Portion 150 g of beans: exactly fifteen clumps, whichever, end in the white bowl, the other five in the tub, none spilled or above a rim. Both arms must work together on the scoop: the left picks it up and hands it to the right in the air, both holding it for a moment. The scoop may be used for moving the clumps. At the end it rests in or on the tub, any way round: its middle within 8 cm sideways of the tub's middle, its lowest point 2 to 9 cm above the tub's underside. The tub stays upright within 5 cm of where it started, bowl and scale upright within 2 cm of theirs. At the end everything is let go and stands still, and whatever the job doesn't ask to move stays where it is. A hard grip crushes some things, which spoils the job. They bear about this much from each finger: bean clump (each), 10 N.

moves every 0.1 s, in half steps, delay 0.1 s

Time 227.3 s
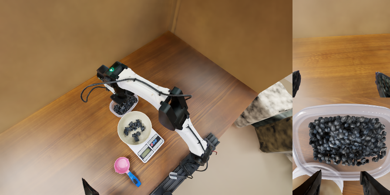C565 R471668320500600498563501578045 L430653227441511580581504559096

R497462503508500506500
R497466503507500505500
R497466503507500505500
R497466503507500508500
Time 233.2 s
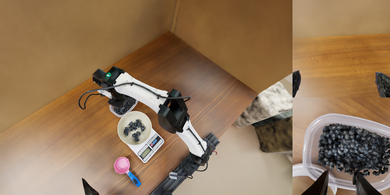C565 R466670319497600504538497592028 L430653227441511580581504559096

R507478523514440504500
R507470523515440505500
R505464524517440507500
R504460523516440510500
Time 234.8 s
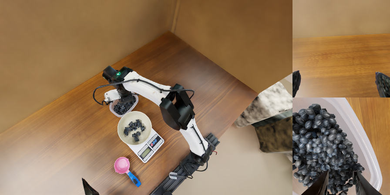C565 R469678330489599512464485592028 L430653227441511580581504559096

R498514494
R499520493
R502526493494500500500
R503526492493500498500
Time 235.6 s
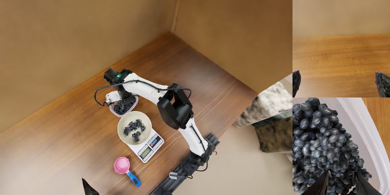C565 R469683330491599511464487592028 L430653227441511580581504559096

R498506494
R498506494
R498506494
R498506494
R498506494
R498506494
R499506496
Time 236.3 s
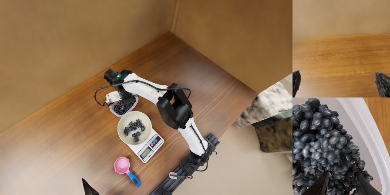C565 R469683329490599510464487592028 L430653227441511580581504559096

R500504497
hold
hold
R500508497
R500514497
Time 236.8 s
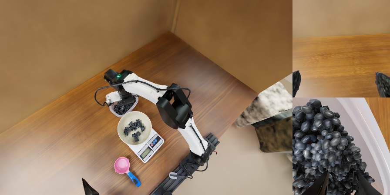C565 R469684329490599509464488593028 L430653227441511580581504559096

R500512497
R500514497
R500514497
R500512497
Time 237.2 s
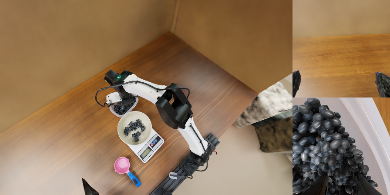C565 R469686329490599509464488592028 L430653227441511580581504559096

R500508497
R499504498500500500491
R499502498500500500491
hold
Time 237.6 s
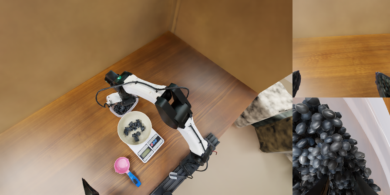C565 R469686329490599509464488593022 L430653227441511580581504559096

hold
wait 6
R502502499500500500506
R502502499500500500506
R500500500500500500496
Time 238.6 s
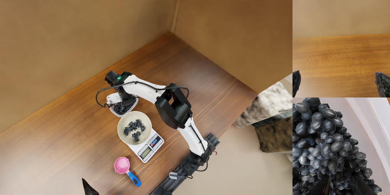C565 R469687329490599509464488593025 L430653227441511580581504559096

R500498500500500500493
hold
R498496501
hold
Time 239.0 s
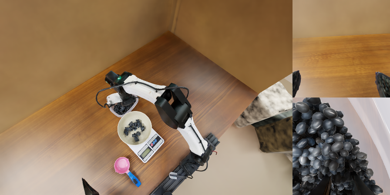C565 R469687329490599509464488593019 L430653227441511580581504559096

hold
R498496501
R498496501
R498496501
R498496501
R498496501
R498496501
R498496501
R497496503
R497496503
R497496503
R497496503
R497496503
R497496503
R497496503
R497496503
R497496503
R496496501
R498496501
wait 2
R503462497
R508426493
R505412496501510504500
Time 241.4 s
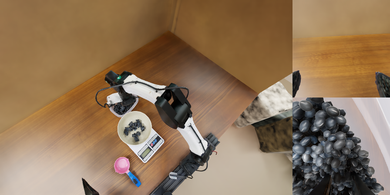C565 R471685328493600506464492593019 L430653227441511580581504559096

R497410500505520509500
R496420498504534510500
R496426498504546510500
R497432500504552510500
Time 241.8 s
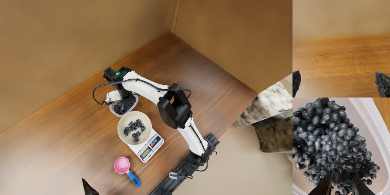C565 R472679327495600505475494597019 L430653227441511580581504559096

R499436498502556509500
R499436498504556507500
R497438497504558507500
R497442497504558507500
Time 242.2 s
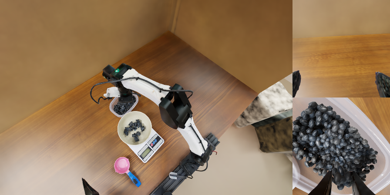C565 R472674327497600504502496600019 L430653227441511580581504559096

R498446494504558507500
R496448493502556506500
R498448491502556506500
R496450493502556506500
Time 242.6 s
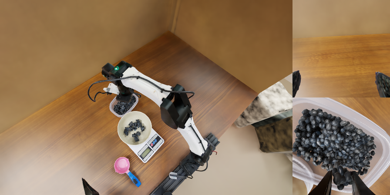C565 R473671326498600503525498597019 L430653227441511580581504559096

R498454491501556504500
R498454491501556504500
R496458490501556504500
R495470491501542504500
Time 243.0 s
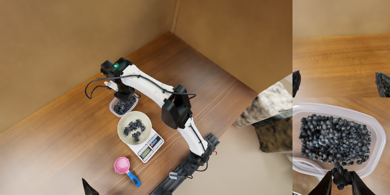C565 R474666325499600502553499585019 L430653227441511580581504559096

R493478492501526504500
R495482494503512503500
R495484494503506503500
R495486494
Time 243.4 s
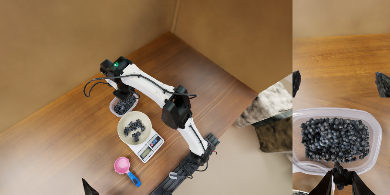C565 R474665325499600502562499579019 L430653227441511580581504559096

R495486494
R496486493
R495486494
R496486493
R496486495
R498486494
R496486495
R498486494
R498486494
R498486494
R498486494
R498486494
R498486494
R498486494
R496486495
R498486494
R496486495
R498486494
R496486495
R498486494
R506466476503494503500
R516446457503488503500
R525434438503484503500
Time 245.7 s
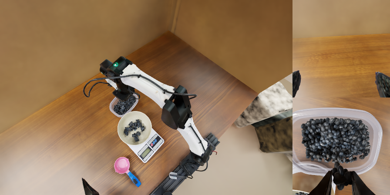C565 R474664323500600501562499579019 L430653227441511580581504559096

R530424428505480506500
R535436422505478506500
R537454417504478505500
R537470415504478505500
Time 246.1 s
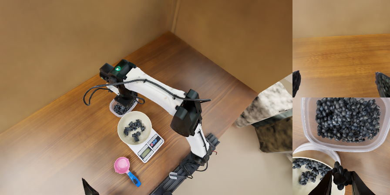C565 R480657311500600501554499584019 L430653227441511580581504559096

R534476417504478505500
R535476416504478505500
R534474417505478506500
R535478419504478507500
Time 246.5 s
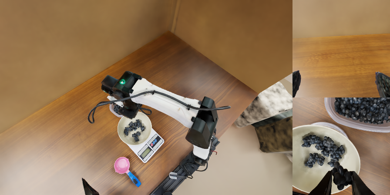C565 R484655299500600501545499589019 L430653227441511580581504559096

R536480420504478507500
R533498437504484505500
R527514452503488503500
R521542479500496500500
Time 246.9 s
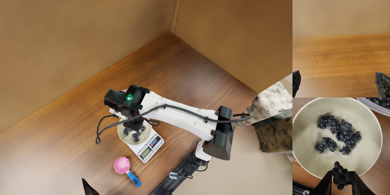C565 R488655288498600501536499593019 L430653227441511580581504559096

R519560494500500497500
R515564502
R518560505500504497500
R517552504
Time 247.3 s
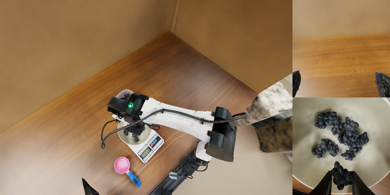C565 R489665286499600501535499594019 L430653227441511580581504559096

R517536504
R515534505499502496500
R514534504
R514536504499502496500
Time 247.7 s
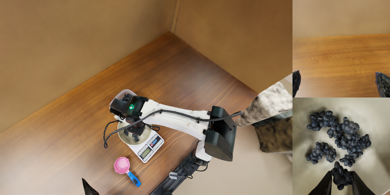C565 R490670287499600501536499593019 L430653227441511580581504559096

R515534502498502494500
R514530504
R514528504
R514528501
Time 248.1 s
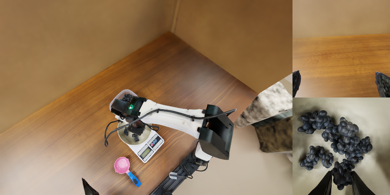C565 R490673288500600500537499593019 L430653227441511580581504559096

R514526501500502497500
R514522498
R513516499
R513512499
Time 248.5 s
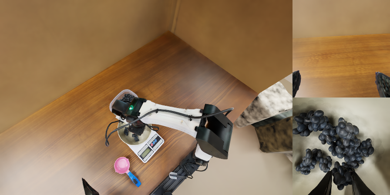C565 R490675288501600500537500593019 L430653227441511580581504559096

R513510499
R513510499
R511510501
R511510501
R511510501
R511510501
R511510501
R510508499
R506504500
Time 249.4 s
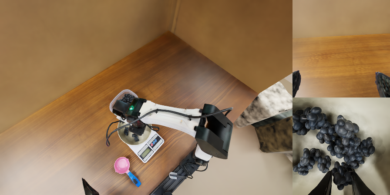C565 R491677288501600500538500593019 L430653227441511580581504559096

hold
hold
hold
R501498502502500499506
R503498500502500499506
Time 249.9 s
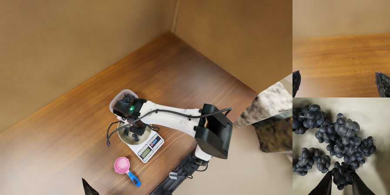C565 R492677288502600500538500593021 L430653227441511580581504559096

hold
hold
hold
hold
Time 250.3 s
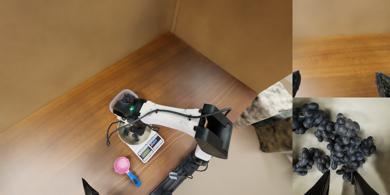C565 R492677288502600500538500593024 L430653227441511580581504559096

R502450499
R502402499
R482366510504500507500
R465354520507502517500
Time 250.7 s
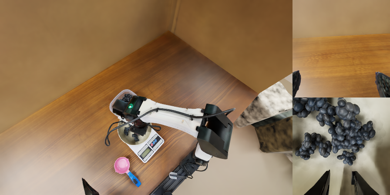C565 R494670287508600497538500593024 L430653227441511580581504559096

R455384534509508519500
R446418545509512519500
R440454556508518515500
R437482558504520510500
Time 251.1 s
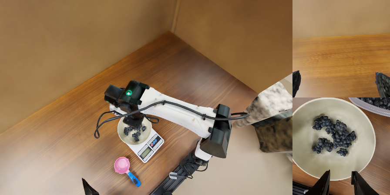C565 R486652293498600502542500591024 L430653227441511580581504559096

R436490561504522507500
R438486563504522510500
R435482562505522512500
R436482564505522512500
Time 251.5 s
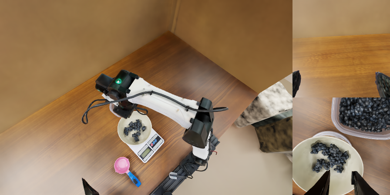C565 R475651304494600504551500586024 L430653227441511580581504559096

R444496560505520509500
R454510556502518506500
R476528545500514500500
R490538538497510497500
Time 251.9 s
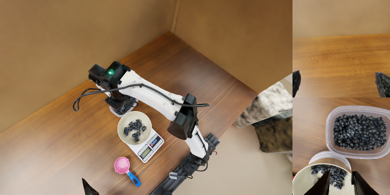C565 R468653312492600505559501581024 L430653227441511580581504559096

R499538530498506494500
R498534525
R496528522499502498500
R500526516
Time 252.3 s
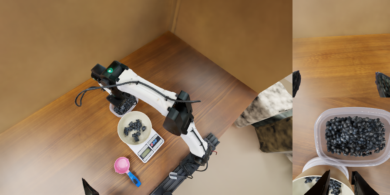C565 R468658316494600504561500579024 L430653227441511580581504559096

R501528513498500494500
R501528510
R501526510
R501522513497500497500
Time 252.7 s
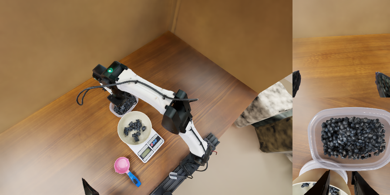C565 R469662317496600503562500578024 L430653227441511580581504559096

R502524511
R501520510
R500514506
R497510503
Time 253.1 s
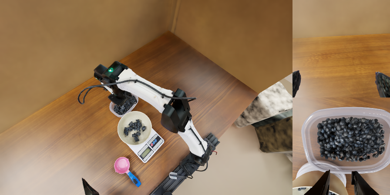C565 R469663318497600502563500578024 L430653227441511580581504559096

R497510503
R498510501
R498510501
R498510501
R497510503
R497508503
R498508501
R498508501
R498506501
R498506501
R498506501
R498506501
R498506501
R498506501
R498506501
R498506501
R498506501
R500506503
R498506501
R500506503
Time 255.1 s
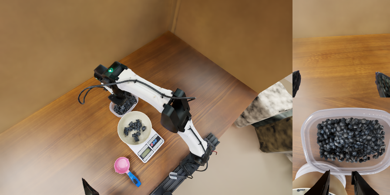C565 R469664319498600502562500578024 L430653227441511580581504559096

R498504501
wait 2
R494518508500486497521
R488532513499472496521
R480540517499462496510
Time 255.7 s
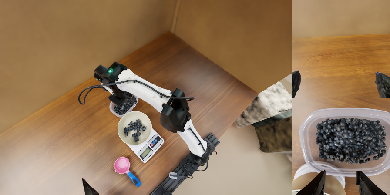C565 R469668319500600501558500581045 L430653227441511580581504559096

R477534520502456499500
R480526520501458502500
R480522520503462503500
R483512517504474505500
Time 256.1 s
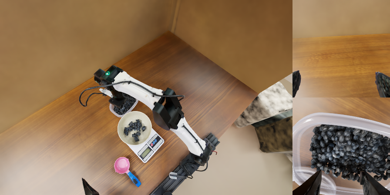C565 R467676321502600499541500591045 L430653227441511580581504559096

R488512513504482505500
R491510511504488505500
R497516508501492502500
R503514503
